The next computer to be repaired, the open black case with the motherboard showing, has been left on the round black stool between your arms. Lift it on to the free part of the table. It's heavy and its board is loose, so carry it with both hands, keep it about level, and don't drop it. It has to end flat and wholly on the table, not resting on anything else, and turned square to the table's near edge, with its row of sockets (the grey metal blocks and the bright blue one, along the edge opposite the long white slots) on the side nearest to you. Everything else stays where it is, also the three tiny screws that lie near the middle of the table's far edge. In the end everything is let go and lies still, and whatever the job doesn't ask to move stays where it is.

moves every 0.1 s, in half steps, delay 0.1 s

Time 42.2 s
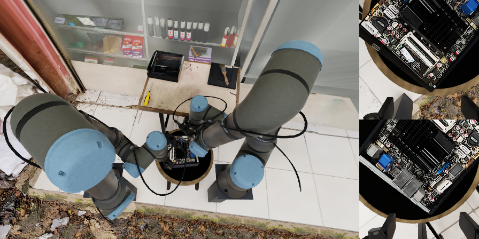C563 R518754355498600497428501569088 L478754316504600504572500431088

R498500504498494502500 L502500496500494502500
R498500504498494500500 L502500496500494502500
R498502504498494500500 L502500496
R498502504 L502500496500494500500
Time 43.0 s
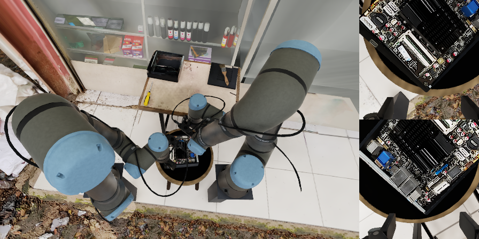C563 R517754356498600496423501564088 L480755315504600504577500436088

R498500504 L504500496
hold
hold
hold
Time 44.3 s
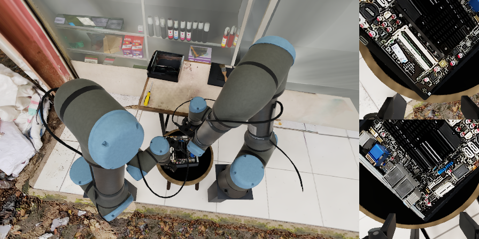C563 R517762357497600496422500562088 L480763314504600504578500437088

R504532502 L500532500
R504530502 L500530500
R502522502 L500520500
R502518502500500500485 L500518500500500500485
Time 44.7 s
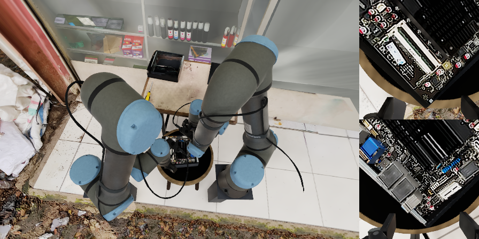C563 R518768358497600496422500562088 L480768314504600504578500437088

R502518502500500500485 L500518500500500500485
R502522502500500500486 L500522500500500500486
R502520502500500500485 L500518500500500500485
R502516502500500500485 L500516502500500500485
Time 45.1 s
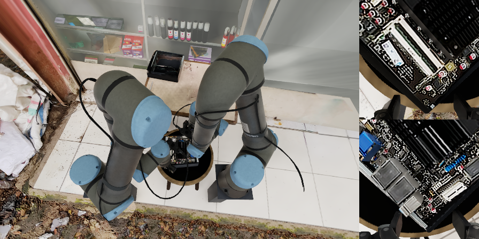C563 R518771358497600496422500562073 L480772314504600504578500437073

R502514502500500500486 L500514502500500500486
R500514502 L500514502
R500512500 L500510500
R500510500 L500510500
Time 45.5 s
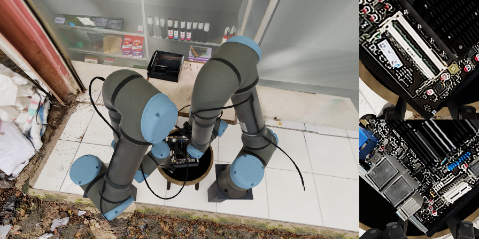C563 R518774358497600496422501562058 L480774314503600504578500437058

R502508500 L500508500
R502510502 L502510502
R502508502 L502508502
R500508502 L502508502
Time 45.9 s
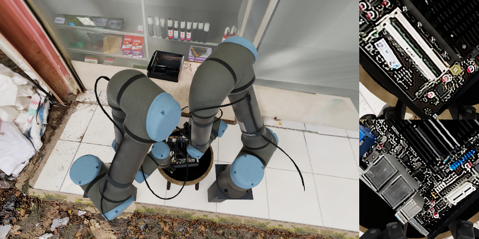C563 R518776359497600496422501562058 L480776314503600504578500437058

R500506500 L500508500
R500506500 L500506500
R500506500 L500506500
R500506500
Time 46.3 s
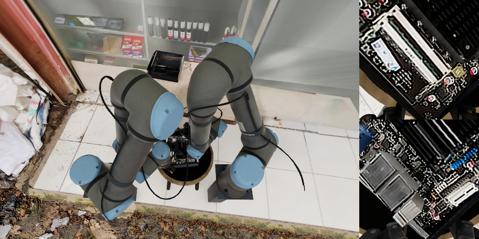C563 R518777359497600496422500562058 L480777314503600504578500437058

R498504500 L502502502
R498500498 L504500504
R496500496 L504500504
R496498496 L504498504
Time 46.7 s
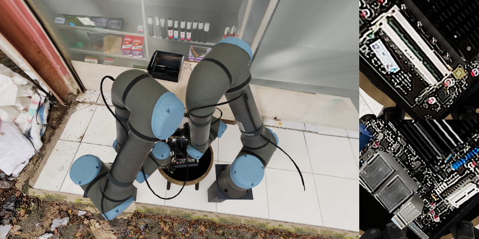C563 R518778359497600496422501562058 L480778314503600504578500437058

R496498496 L504498504
R498498496 L504498504
R498498496 L502498504
R498498498 L502496504
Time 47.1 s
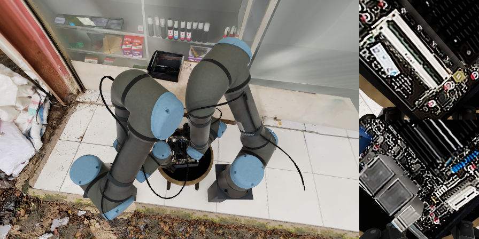C563 R518777358497600496422501562058 L481778315503600503578500437058

R498496498 L503496506
R498496498 L505496506
R498498498 L504496504
L504496504
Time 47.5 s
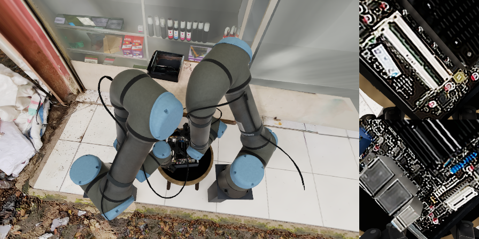C563 R518777358497600496422501562058 L481778315503600503578500437059

L504496504
L503498506
L503498506
L503498506
L504498504
L504498504
L504498504
L503498506
L503498506
L504498504
L504498504
R498496500 L504494504
R498492500 L504490504
R498488498 L504486504
R498486500 L504486504
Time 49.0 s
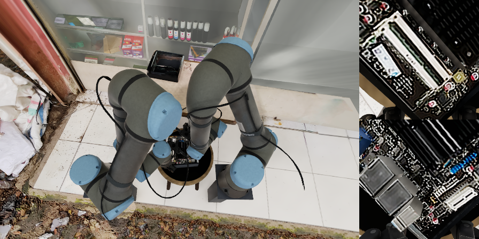C563 R518776358498600496422501562058 L481777315503600503578500437059

R498486500 L504486504
R498488500 L503486506
R498488500500500500494 L504484504502500498494
R498486500500500500494 L504484504502500498494
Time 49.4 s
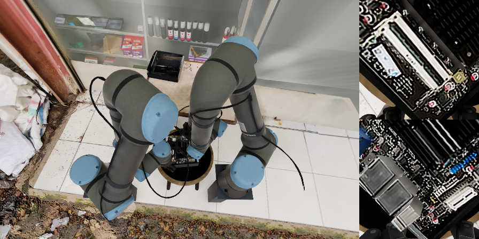C563 R518774358498600496422501562058 L481775315503600503578500437059

R500484500500500500494 L504482504502500500494
R500484502 L504482504
R500484502500500502488 L504480504502500500488
R500482502 L503480506
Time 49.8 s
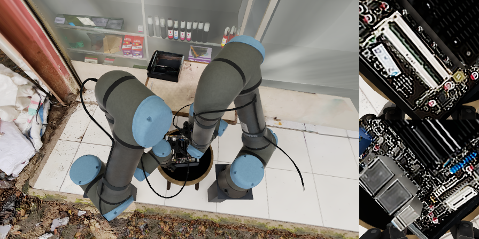C563 R518772358498600496422501562057 L481772315503600503578500437058

R498478500 L502478504
R498476500 L502476504
R498474500 L502472504
R498472500 L502470504
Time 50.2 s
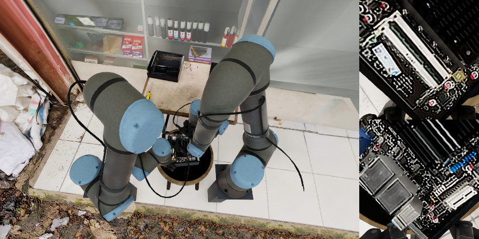C563 R518768358497600496422500562057 L481768315503600503578500437057

R500470500 L502468504
R500468498 L500466502
R500466498 L500464502
R500466498500502500490 L500464502
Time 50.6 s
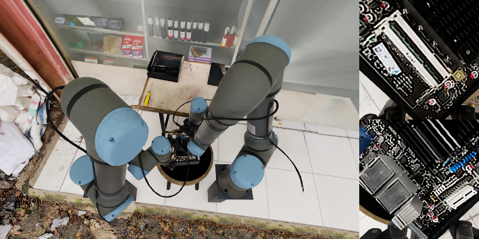C563 R518763358497600496422500562055 L481763314503600503578500437056

R498478498500502500460 L502476504502500498460
R498478500500502500460 L502476504502502498460
R498474500500502500460 L501472506502502498460
R498464500500502500460 L501464506
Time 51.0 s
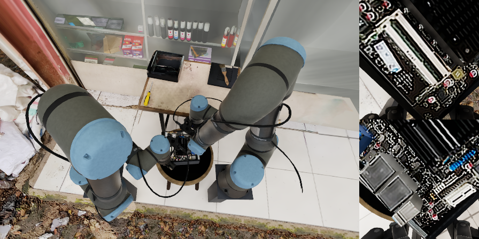C563 R518758358498600496423501563052 L480758314503600504578500437054

R500466500 L501464506
R498478500 L503476506
R500478500 L501474508500502498490
R500474502500502502490 L501472508
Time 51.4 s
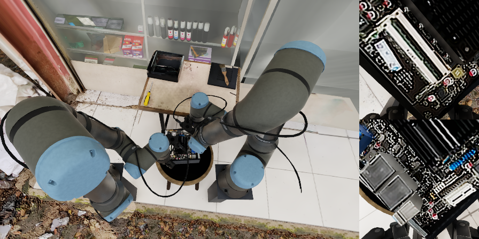C563 R519753357498600496423501564051 L480753314503600504577500436053

R500464502 L501464508502504498490
R500464500500504502490 L503464508
R500476500 L503476508
R500478500500504500490 L501474510502504500490
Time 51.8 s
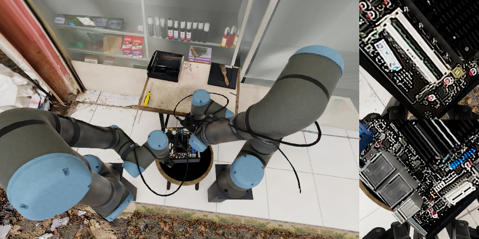C563 R519748357497600496424501565049 L479748314503600503576500435052

R502476502500504500490 L501472510
R502466502 L501462512502506498490
R502466502500506502490 L501464512
R500476500 L501476510
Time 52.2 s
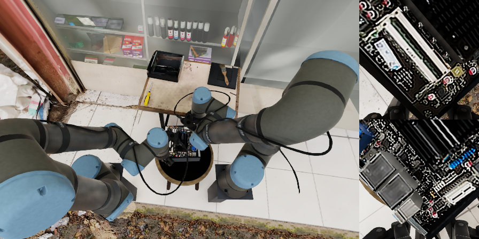C563 R520743358498600496425501567049 L479743315503600504574500433050

R502478500500506502490 L501476512500504500490
R504476500500504500490 L501474514500506500490
R506468502500506500490 L501464516502508498490
R504466502500508500490 L501464516502506498490
